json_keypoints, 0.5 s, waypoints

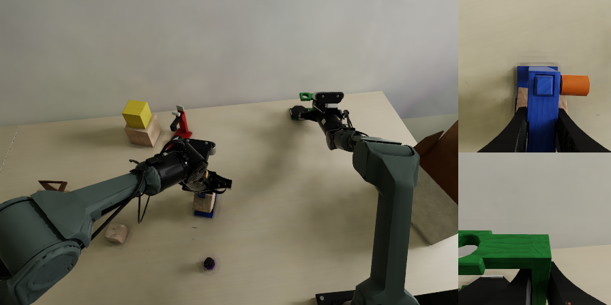R 647 -407 57, 95 -6 -31, -6 -100 0, 12. L 333 5 99, 26 -8 -96, -26 -97 1, 22. Camera 4 -34 723, 57 -5 -82, -9 -100 0
{"right": {"points": [533.1, -399.7, 94.3, 648.1, -390.9, 57.4, 646.1, -422.7, 57.4]}, "left": {"points": [301.1, 13.8, 215.0, 327.2, -15.4, 99.6, 337.8, 24.8, 99.4]}}

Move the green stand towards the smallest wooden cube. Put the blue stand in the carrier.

{"right": {"points": [539.1, -344.4, 158.7, 653.7, -341.5, 121.7, 652.5, -361.5, 121.7]}, "left": {"points": [348.3, 83.4, 264.5, 383.1, 67.8, 149.9, 381.8, 96.5, 149.2]}}
